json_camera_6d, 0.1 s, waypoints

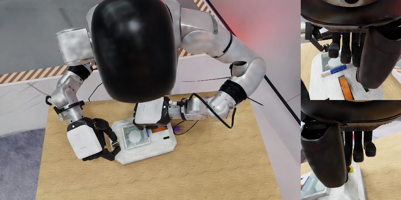R -117 152 628, 56 20 80, 29 86 -42, 19, tips 4 95 210, -9 160 199, -14 78 131, -32 80 122, -51 87 115. L -3 66 668, 12 7 99, 96 24 -14, 5, tips -59 -108 196, -68 -152 184, -50 -79 119, -66 -79 108, -83 -84 96. Camera 895, 0 -40 -92
{"right": {"position": [-0.117, 0.152, 0.628], "rotation": [0.775, -0.469, -0.424, 0.291, 0.859, -0.421], "gripper": 0.019, "thumb": [0.004, 0.095, 0.210], "index": [-0.009, 0.160, 0.199], "middle": [-0.014, 0.078, 0.131], "ring": [-0.032, 0.080, 0.122], "little": [-0.051, 0.087, 0.115]}, "left": {"position": [-0.003, 0.066, 0.668], "rotation": [0.249, -0.968, 0.039, 0.961, 0.242, -0.135], "gripper": 0.005, "thumb": [-0.059, -0.108, 0.196], "index": [-0.068, -0.152, 0.184], "middle": [-0.050, -0.079, 0.119], "ring": [-0.066, -0.079, 0.108], "little": [-0.083, -0.084, 0.096]}}

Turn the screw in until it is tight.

{"right": {"position": [-0.117, 0.152, 0.628], "rotation": [0.769, -0.472, -0.431, 0.291, 0.859, -0.421], "gripper": 0.019, "thumb": [0.004, 0.095, 0.210], "index": [-0.009, 0.160, 0.199], "middle": [-0.014, 0.078, 0.131], "ring": [-0.032, 0.080, 0.122], "little": [-0.051, 0.087, 0.115]}, "left": {"position": [0.003, 0.066, 0.674], "rotation": [0.233, -0.972, 0.027, 0.962, 0.227, -0.152], "gripper": 0.004, "thumb": [-0.059, -0.106, 0.196], "index": [-0.069, -0.154, 0.184], "middle": [-0.050, -0.079, 0.119], "ring": [-0.066, -0.079, 0.108], "little": [-0.083, -0.084, 0.096]}}
